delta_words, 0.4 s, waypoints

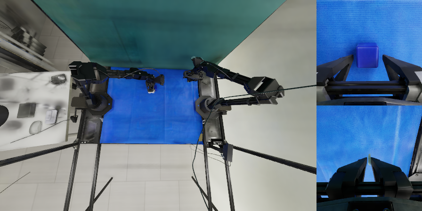R 293 676 361, -4 100 5, 100 5 -8, 4. L -7 753 322, 25 97 -1, -1 0 -100, 56. Camera 786, 5 98 20, 100 -5 0

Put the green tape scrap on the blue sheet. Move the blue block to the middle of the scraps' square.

R left 91 down 3 near 40 tipaway 2 ccw 29 close 3 L left 19 up 53 near 4 tipaway 1 ccw 1 tipright 2 open 1
